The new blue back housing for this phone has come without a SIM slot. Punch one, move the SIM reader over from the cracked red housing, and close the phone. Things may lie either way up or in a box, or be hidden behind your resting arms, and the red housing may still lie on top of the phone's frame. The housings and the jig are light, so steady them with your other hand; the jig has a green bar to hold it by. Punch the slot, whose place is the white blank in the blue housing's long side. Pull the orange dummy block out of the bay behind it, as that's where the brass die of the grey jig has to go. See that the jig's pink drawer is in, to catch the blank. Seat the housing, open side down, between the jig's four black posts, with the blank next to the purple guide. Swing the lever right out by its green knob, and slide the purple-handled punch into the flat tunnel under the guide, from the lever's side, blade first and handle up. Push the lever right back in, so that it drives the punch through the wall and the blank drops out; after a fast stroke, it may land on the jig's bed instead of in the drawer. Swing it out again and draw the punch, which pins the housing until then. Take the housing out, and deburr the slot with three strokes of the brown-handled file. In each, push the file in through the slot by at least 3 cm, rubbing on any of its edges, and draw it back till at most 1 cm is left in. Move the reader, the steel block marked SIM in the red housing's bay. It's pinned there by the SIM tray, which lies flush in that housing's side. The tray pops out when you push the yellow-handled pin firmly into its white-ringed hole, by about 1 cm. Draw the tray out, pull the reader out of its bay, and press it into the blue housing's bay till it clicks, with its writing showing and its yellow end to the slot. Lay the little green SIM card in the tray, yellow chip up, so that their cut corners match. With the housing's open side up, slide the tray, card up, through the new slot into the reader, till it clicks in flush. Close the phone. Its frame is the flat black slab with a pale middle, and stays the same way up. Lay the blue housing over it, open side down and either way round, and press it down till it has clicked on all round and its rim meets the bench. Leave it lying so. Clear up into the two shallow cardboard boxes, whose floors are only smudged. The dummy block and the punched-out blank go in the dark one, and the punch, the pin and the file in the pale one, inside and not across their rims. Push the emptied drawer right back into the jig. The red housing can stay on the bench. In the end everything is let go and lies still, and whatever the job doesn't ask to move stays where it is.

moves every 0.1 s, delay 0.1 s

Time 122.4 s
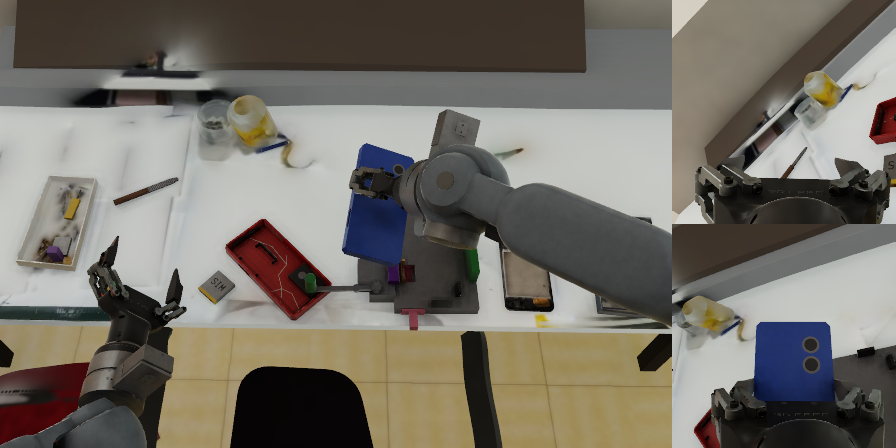C558 R507706397474577559591540489084e591626296 L430714376500517599567573487099e371656249

R432498495516510533490 L554489483517511523500
R433501497516510533490 L549491487515510520500
R438504496514509529490 L527495503509505512500
R446504500513510526490 L511498516503502504500
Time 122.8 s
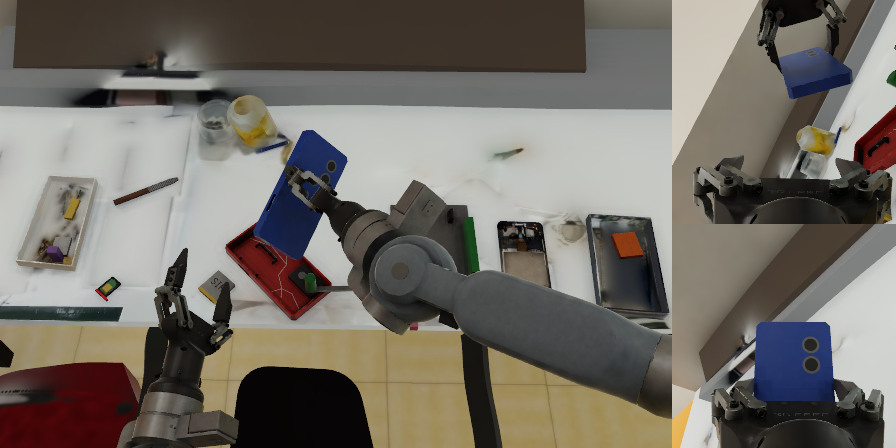C558 R480702398456542580562578493084e587648292 L451709369513496599542591498100e377663253

R461502502510508520490e461556483 L501498514
R474504501506505514490e468545481 L500499505e502504499
R494503504502504507490 Le502504497
R500502503
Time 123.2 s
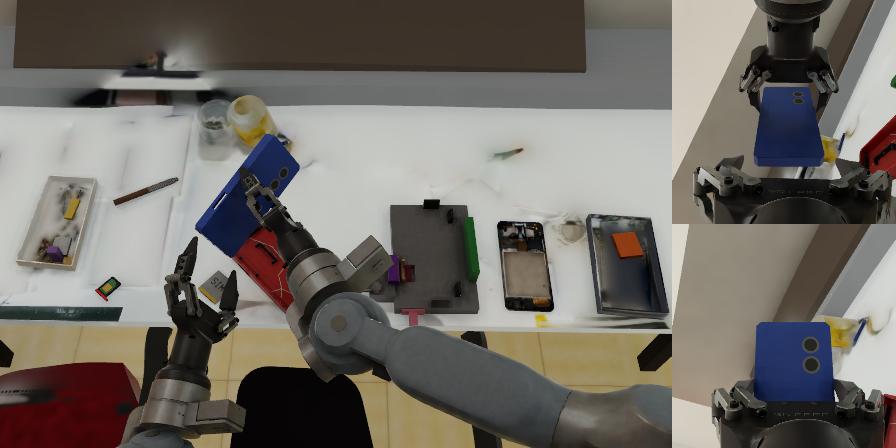C558 R464703398456520587540592500084e573667287 L453708373514494599540592500100e379664255

R503499503
R501499502
hold
R501498501
R501498501
R501498501
R501498501
R501498501
R501498501
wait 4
L501499509
L501499518
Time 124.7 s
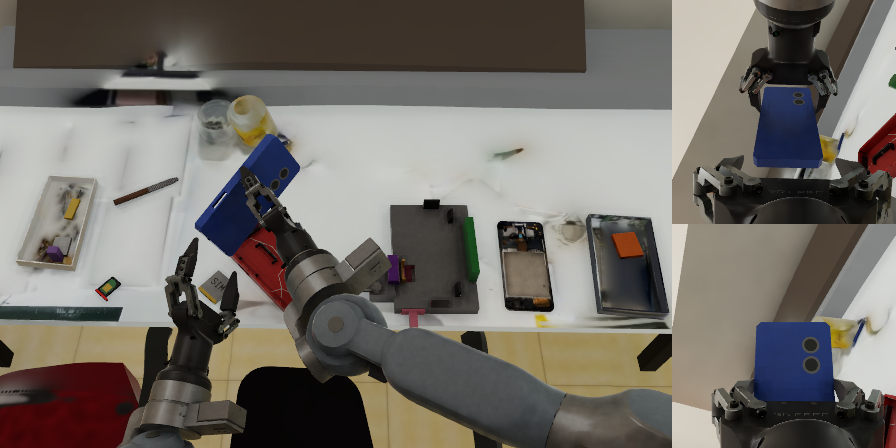C558 R465703398457519588539592499084e572668286 L453709373514495599539592499100e379665255

L500496522
L499497520
L500498516
L500498513
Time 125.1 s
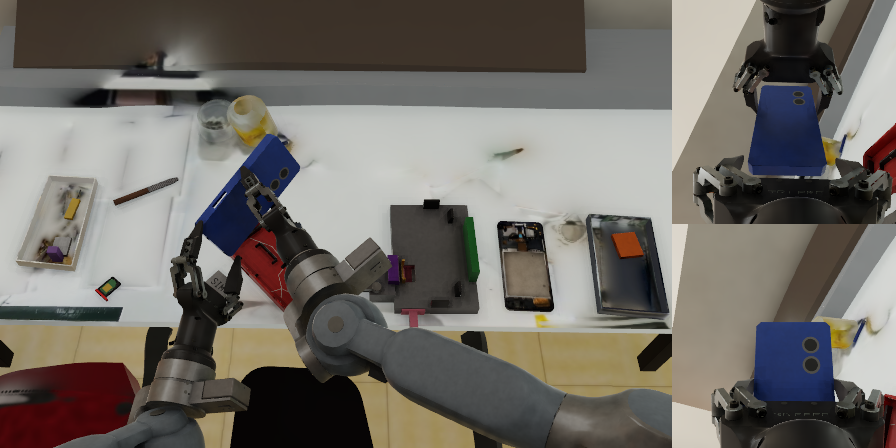C558 R465703398457519588539592499084e572668286 L454708380514495599539592499100e382666258

L499498507
L499498503
L500499501500499499460
L500499501500499499460
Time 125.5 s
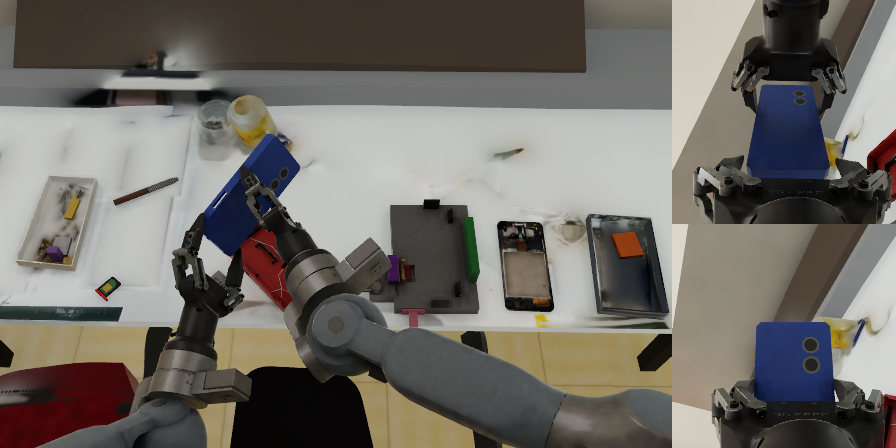C558 R465703398457519588539592499084e572668286 L454708383514494599540592500095e383666259

L500498500500500500460
L500500500500500500460
L500500500500500500460
L500500500500500500460
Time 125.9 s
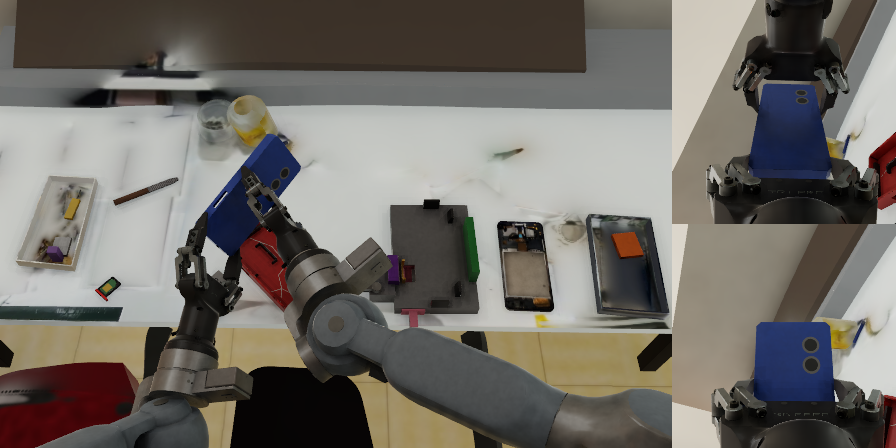C558 R465703399457519588539592499084e572668286 L454708383513494599540592500084e383666259

hold
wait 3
R499500500500500500518
R499500500500500500518
R500500500500500500516
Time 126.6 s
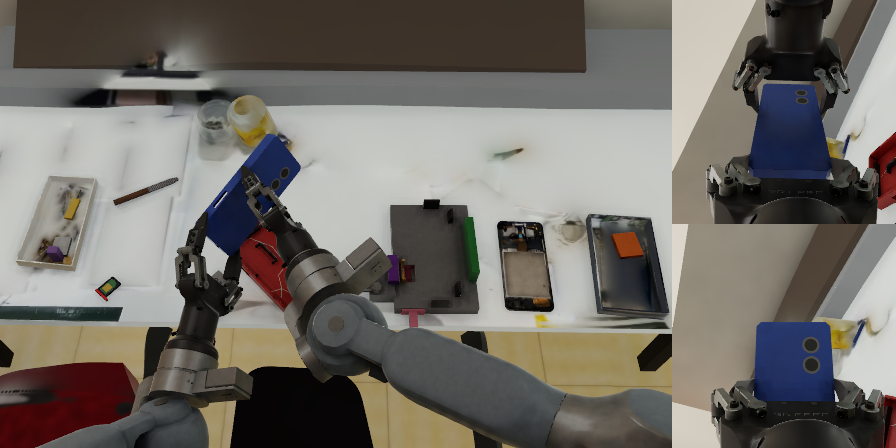C558 R464703399457519588539592500090e572668286 L454708383513494599540592500084e383666259

R501502500500500500505
R502502500
R502504500
R502504500
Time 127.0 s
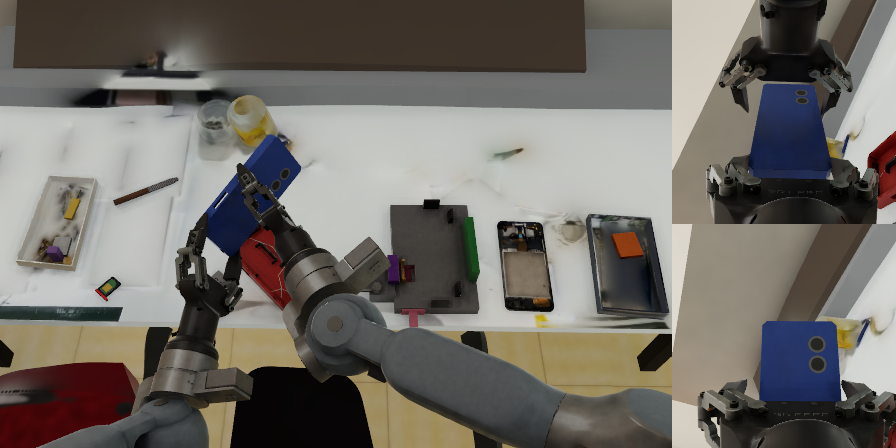C558 R464702399456518588539592500101e572668286 L454708383513494599540592500084e383666259

R502504500
R502504500
R502504500
R502504500
R502503500
R502502500
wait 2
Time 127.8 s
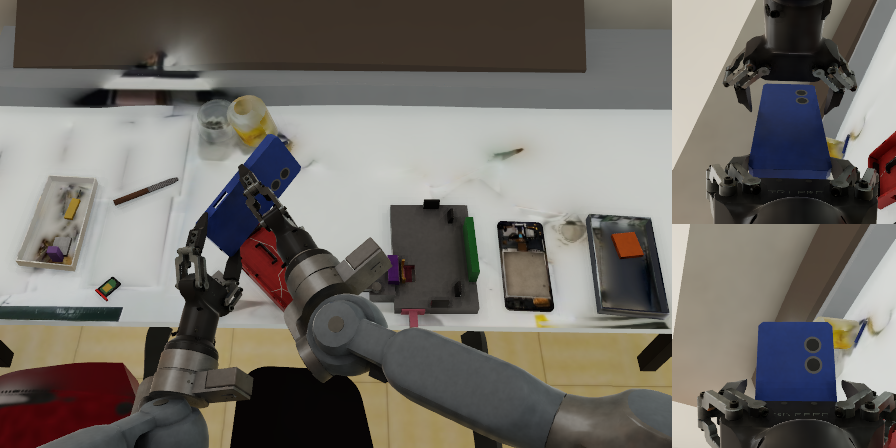C558 R465703399456518588539592500101e572668286 L454708383513494599540592500084e383666259

hold
hold
R506497486
R513495473
R513491473507495494500
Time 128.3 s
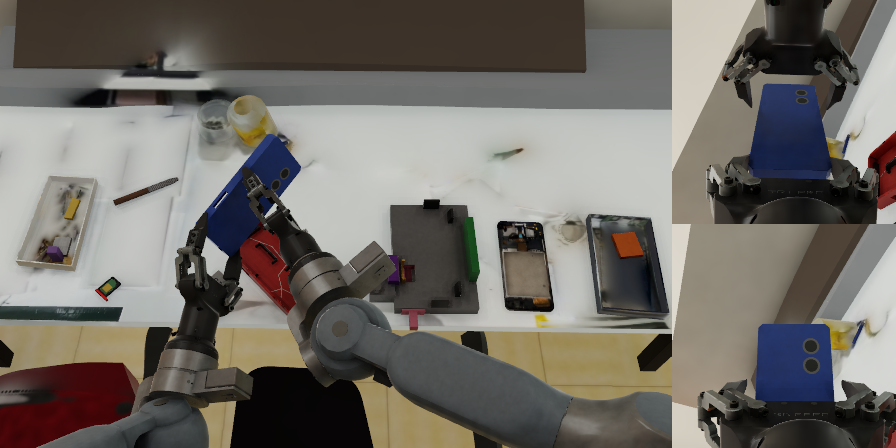C558 R467702396457519588539592499101e575668285 L454708383513494599540592500084e383666259

R509486478515490487500e527497489
R509484490521487481500e525493493 L486496499498503500490
R508487497523486479500 L473493499495506501490
R508489502525485478500 L451487499493508503490
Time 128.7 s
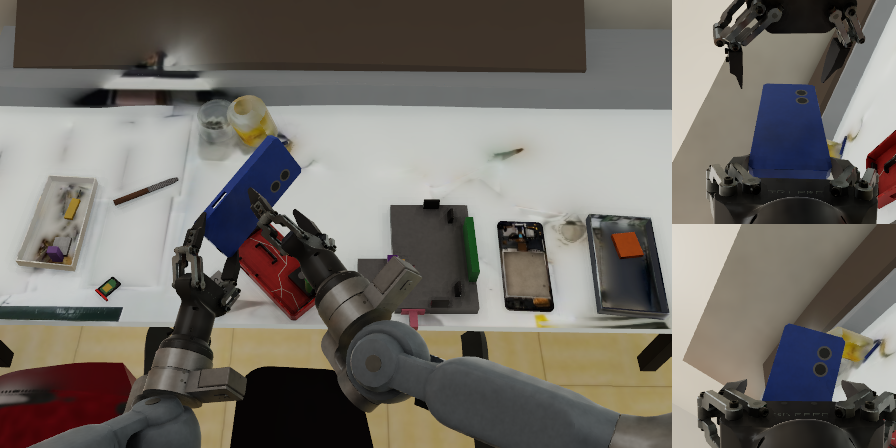C558 R470697388447509584555579526101e586666282 L451707383517497599540592496084e379662257

R510491504525485477500 L446483497491511502490
R510497504525485477500 L441482499486515504490
R510498504526485477500e508485504 L444483502483519505490
R510502504526485477500e506487504 L459485509481522506490
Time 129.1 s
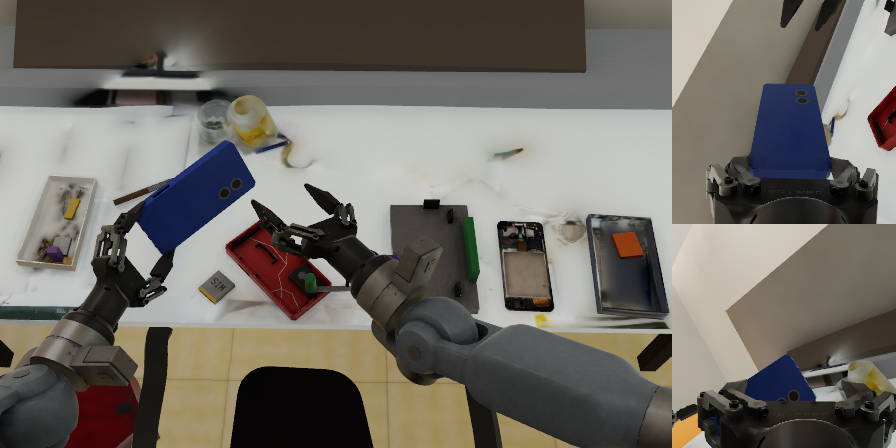C558 R473693388428500569565536567101e592655285 L429702382540519590531589468084e365642249

R512502506525486477500 L472492514479523507490
R511503506525486477500 L495492519479524506490e511501531
R511504505526486477500 L508494523479524506490e523509553
R510508505526485477500e495489508 L532494524482521505490
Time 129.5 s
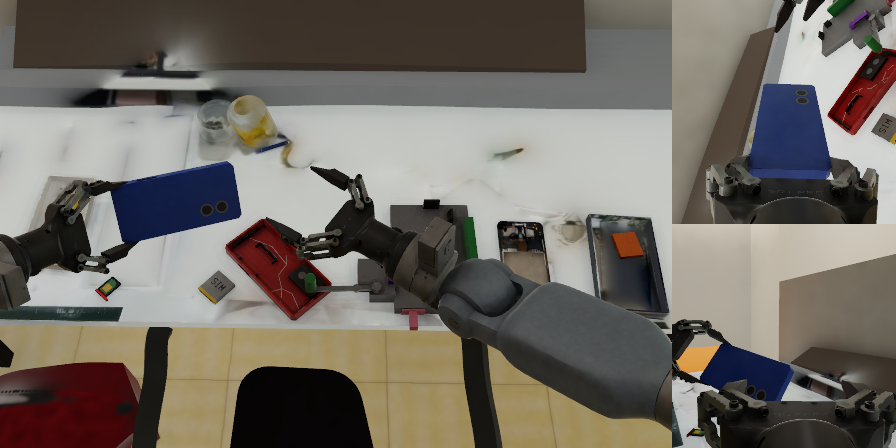C558 R476694388416503555554493584101e592650288 L427701385562546563507577437084e366635254

R509510505526485477500e492492508 L543493526485516505490
R509509507523487480500 L548495520488512503490
R507509506521488482500 L545496517491509502490
R495508507513493489500 L529500512494506502490
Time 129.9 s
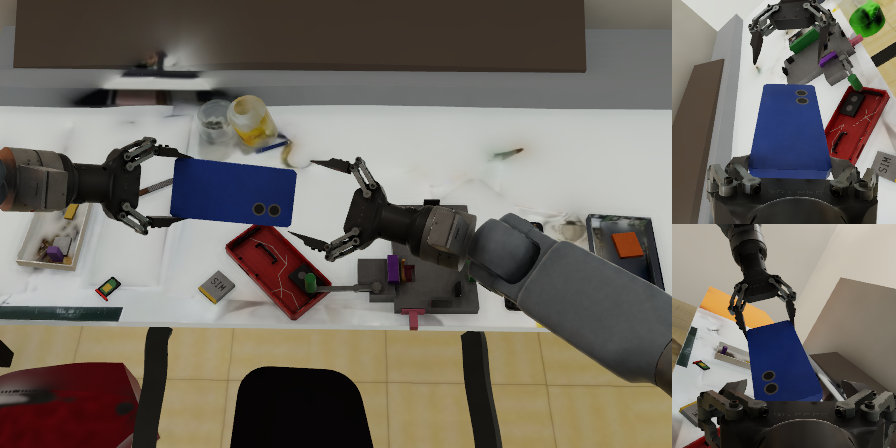C558 R479698389409515539527451583101e590646292 L446699393571560536486562423084e380637277

R485506510505497495500e482509505 L521500509496504501490e524505522
R487504504e488510502 L507501504497502501490e512506510
R497500503 L501501502
R503501502 L497502501
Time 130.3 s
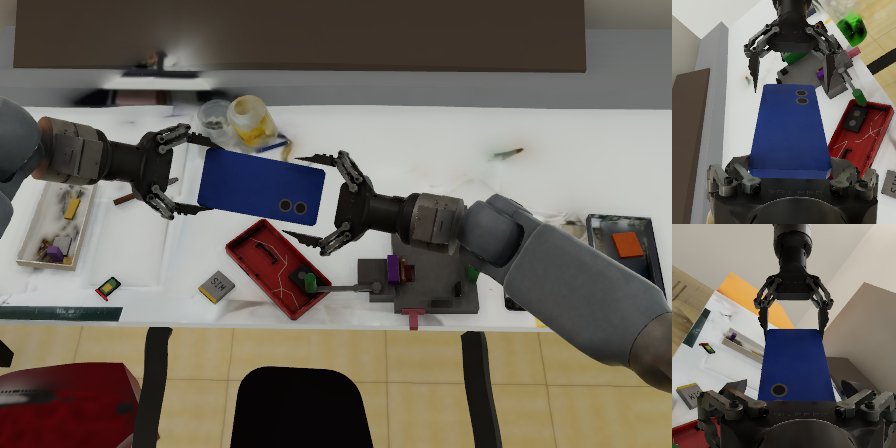C558 R475700391408519536519443580101e584646294 L454698395572563529481558421084e389638285

L499502500
hold
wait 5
R491502503
R483504507
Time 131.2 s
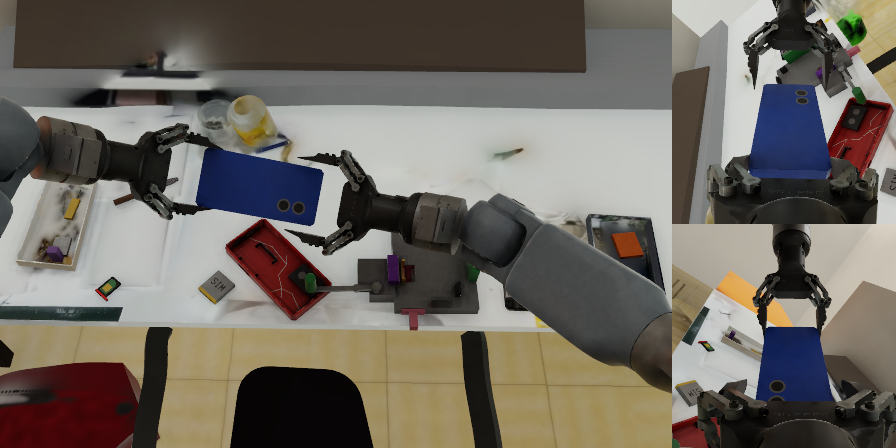C558 R475700392409519536519442579101e584647294 L453699396572563528481557420084e389638286

R480504506
R486505507
R490504507e487512499
R491502505e489513498
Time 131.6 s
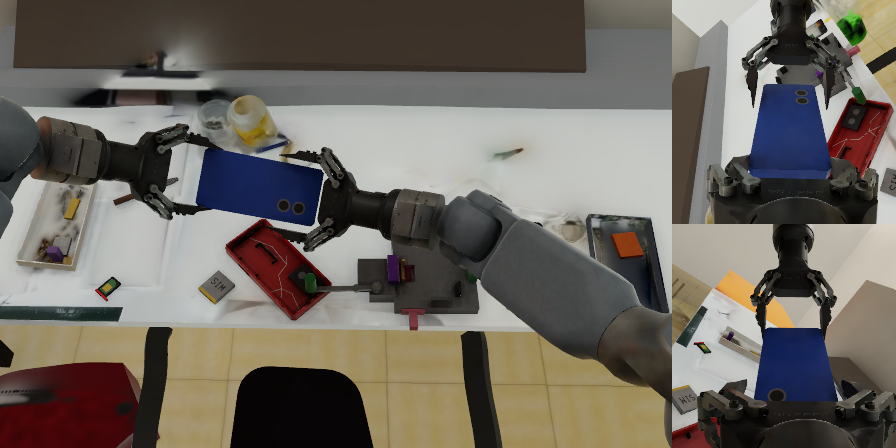C558 R468702394408519535519442579101e577648296 L453699396572563528481557420084e389638286

R496501504
R499500502
R500500501499500500460
R500500501499500500460
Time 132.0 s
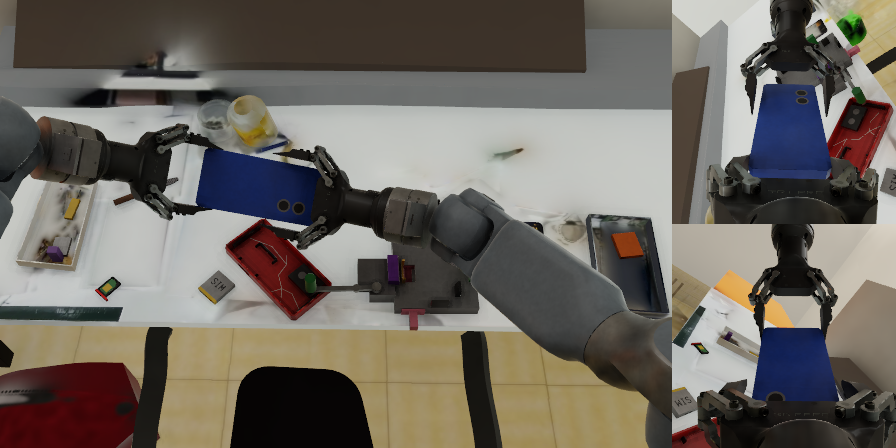C558 R466702395408519535519443580096e575651296 L453699395572563528481557420084e389638286

R500500501500501500460
R500500501500501500460
R500500500500500500460
R500500501500500501460
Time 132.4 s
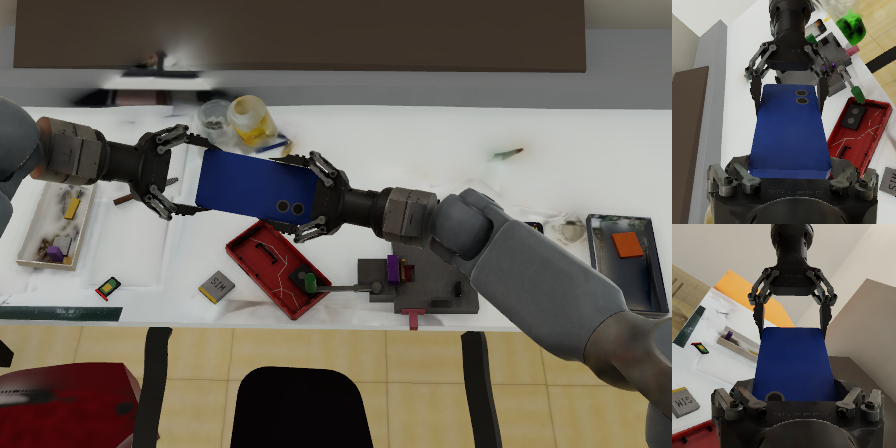C558 R466702395409519536519443580084e575651296 L453699395572563528481557420084e389638286

R500499501
hold
hold
hold
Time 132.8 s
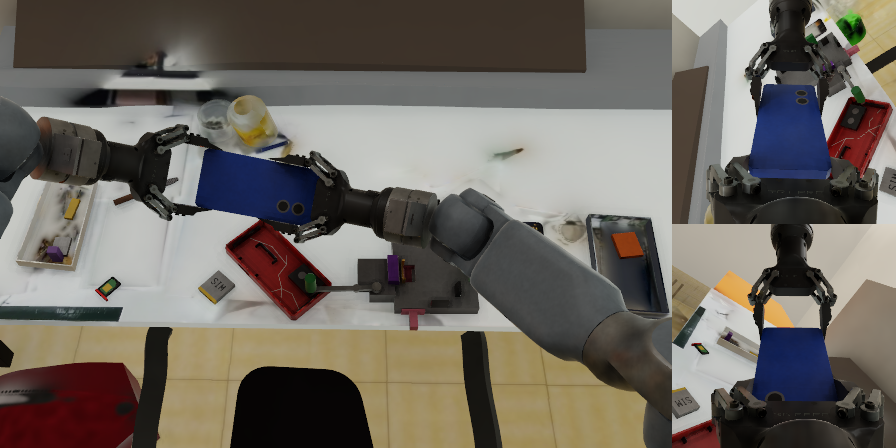C558 R466702395408519535519443580084e575651296 L453699395572563528481557420084e389638286

L500500500500499500517
L500500500500499500517
L500500499501500500515
L497502499500500500506
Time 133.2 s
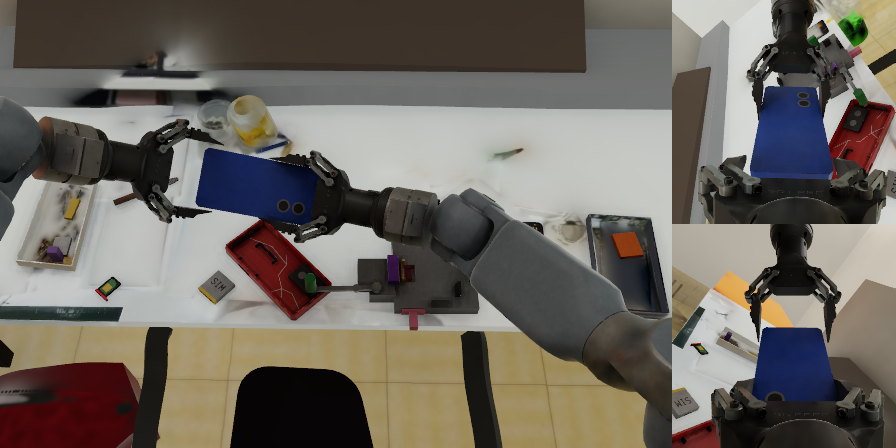C558 R466702395408519536520443580084e575652296 L454698396572563529482558421097e389638285

L496502499
L496502500
L498502499
L498502499
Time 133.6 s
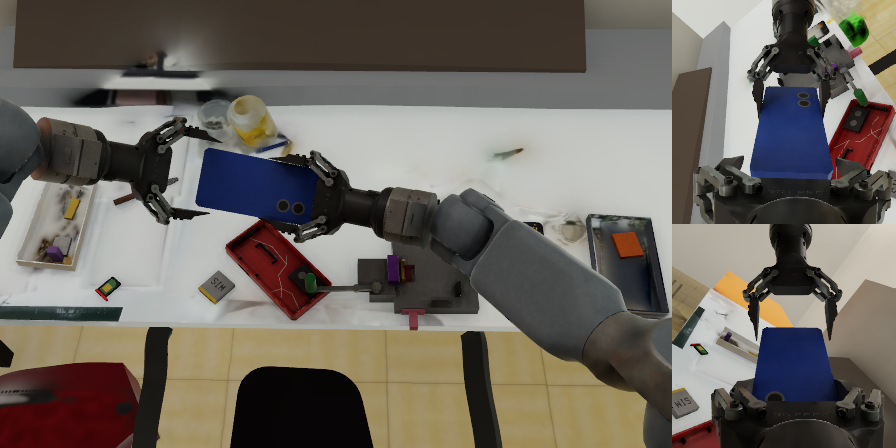C558 R466702395408518536520443580084e575652296 L454698396573562529482558421100e389638285

L498502499
L497502500
L497502500
L498502500
L499502499
L498502499
L498502499
L498502499
L498502499
L498502499
L498502499
L498502500
L498501500
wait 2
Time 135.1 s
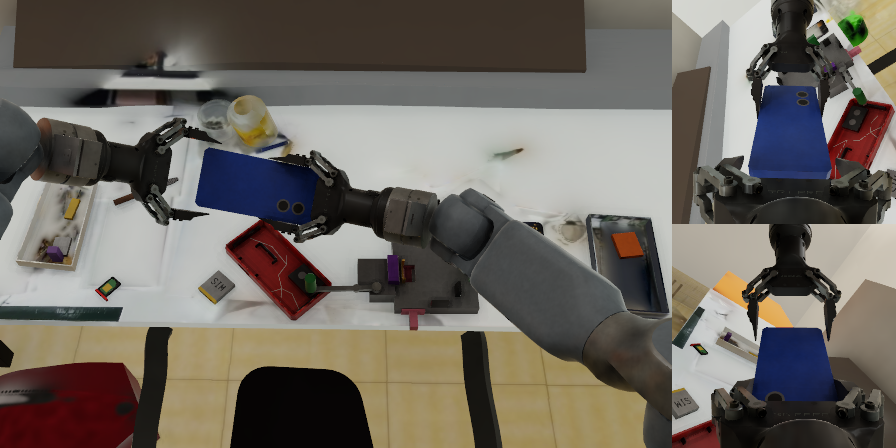C558 R466702395408518536520443580084e575652296 L454699395572563529482558420100e388638284

hold
L489491495
L478482491
L469484480500493502500
L469492469499488505500
R500500500507499494490 L466504466497480509460
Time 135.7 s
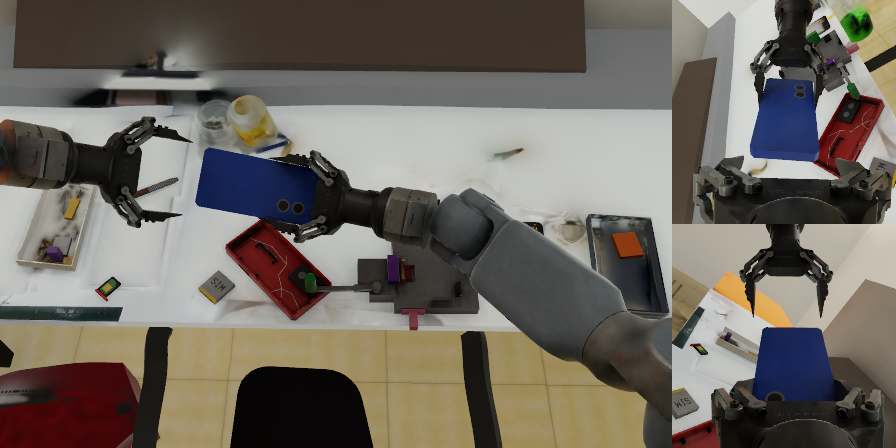C558 R466702395408518536520443580084e575651296 L442695391568565534487556418100e380636277

R500500501514499488490 L465508474497473510460
R499498501522498483490e512488501 L459510494497470511460e482497468
R497499500526497479490e512486501 L455510513496469512460e497503493
R496496500527496479490 L463522528497476509460
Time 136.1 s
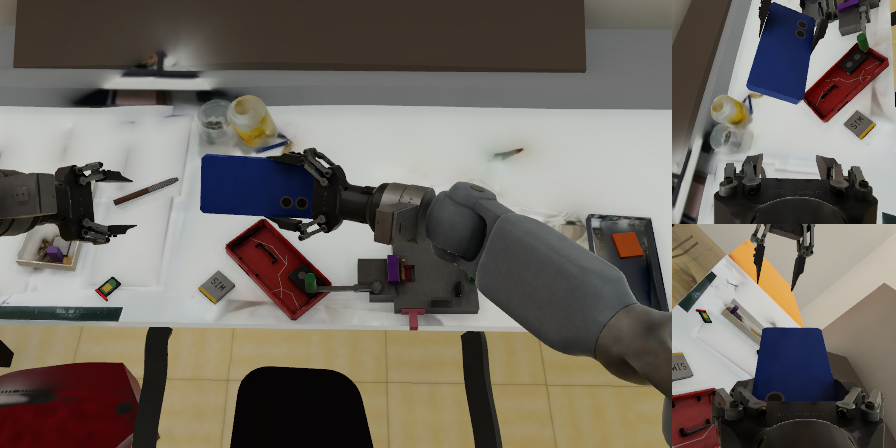C558 R467703397413528540505423564084e578647297 L422699386537576553514552416054e368633261

R495495499529496478490 L470537532498482506470
R497498499529496477490 L473552533498486505486
R496500497528496477490 L474556533498489504500
R496498499528496477490 L478553530498490503500
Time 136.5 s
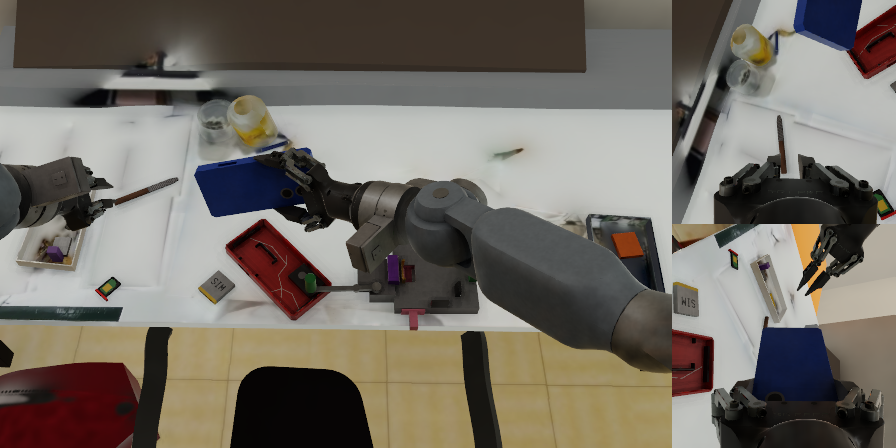C558 R466702398422537551473408528084e581639298 L411713400517580558529552420020e375638269

R496499499528496477490 L477548526498490503500
R496499499529497477490e495488505 L481535520499493503500
R495499498529496477490e492490505 L486525514499495502500
R495501498527496478490 L491512507
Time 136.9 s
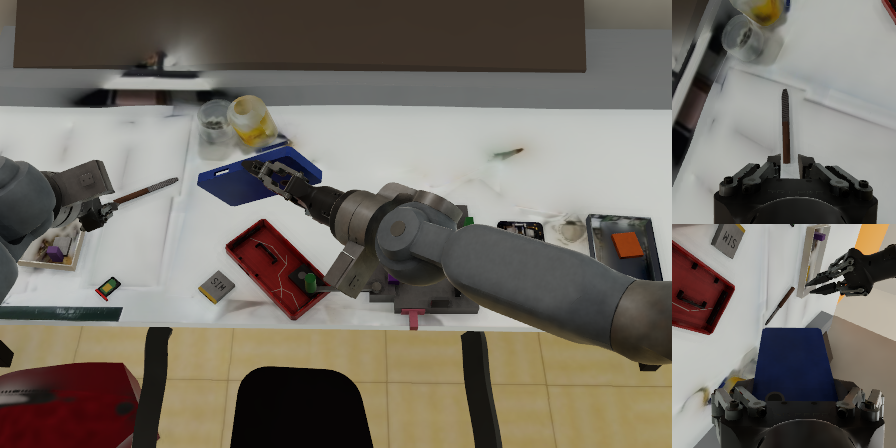C558 R466701399434538564442419488084e579632301 L405730409508581558535552422019e385645279

R497500500528497477490 L496505503
R498500500528497476490
R497500500528497477490
R498499502529497477490e479499505
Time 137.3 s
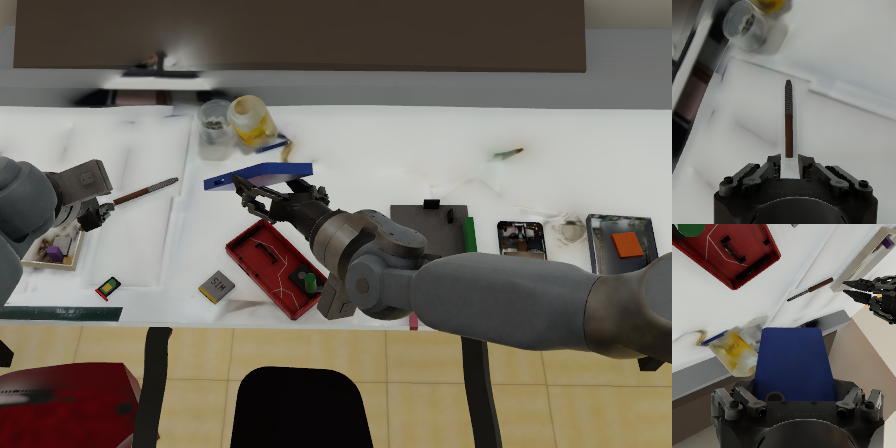C558 R465700400443531576421454459084e572627304 L403732410507582557537551423019e387646280

R499502501529497476490e480506503
R500503503528498477490
R499502502528498477490
R499499503526498479490e479508501
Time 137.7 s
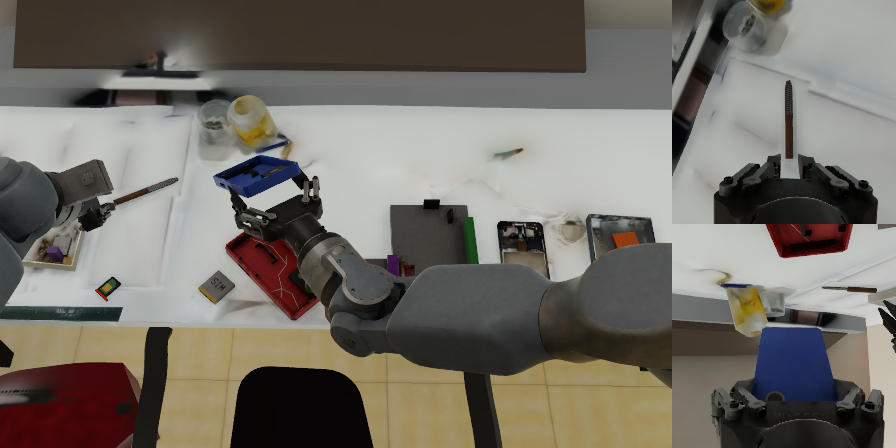C558 R464700401448516584415503447084e562627306 L404732411507582558537552423019e387646281

R500499504524498480490e487515499
R504502505517499486490
R501502503512499490490
R502501503507500495490
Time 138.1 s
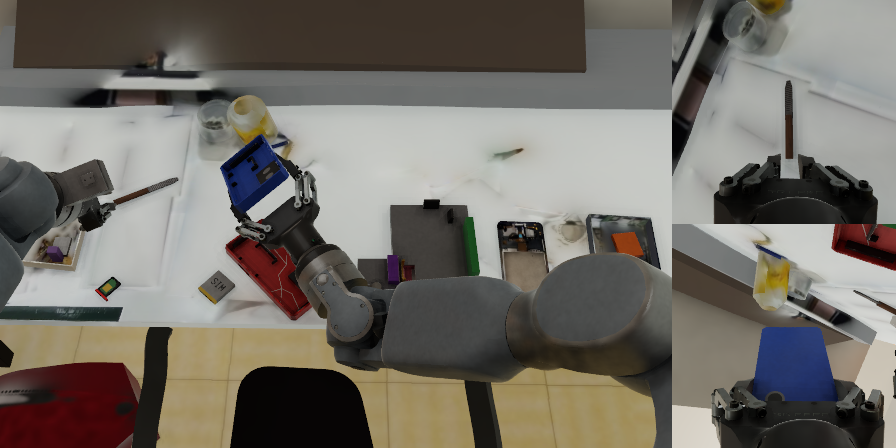C558 R463699402448504585422539451084e556630306 L404732411507582558537552423019e387646281

R501501501502500498490e505508498
R502501501e508507498
R503500501
hold
